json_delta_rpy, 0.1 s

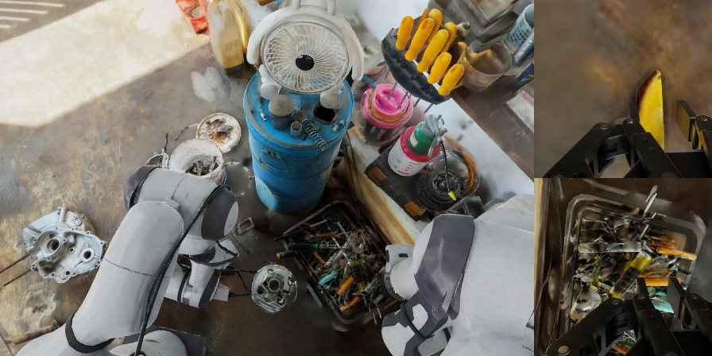R 296 -293 249, 0 0 -100, -82 57 0, 25. L 260 217 23, -5 1 -100, -2 100 1, 40. Camera 162 1 1286, 36 9 -93, 20 -98 -1

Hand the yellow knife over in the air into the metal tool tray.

{"right": {"grip": 0.27}}
